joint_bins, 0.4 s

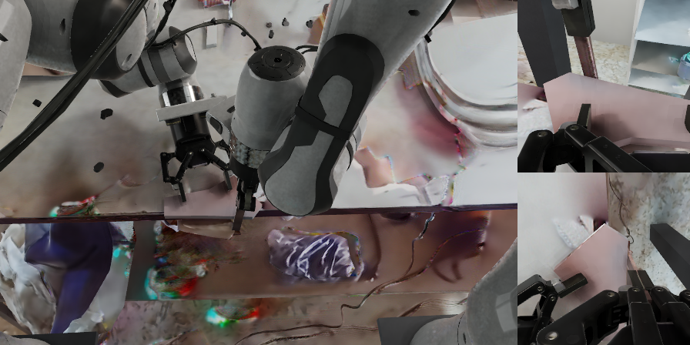R joints 19 28 14 -149 -29 179 -26, 315 -13 80, -1 13 -99, -100 9 2, 5. L joints -21 68 4 -83 -33 89 -14, 358 55 20, -87 -23 -43, -26 97 0, 88. Camera -108 0 833, 54 -5 -84, -5 -100 3

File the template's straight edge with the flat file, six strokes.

119 127 130 123 126 130 122 0 128 128 128 128 128 128 128 255
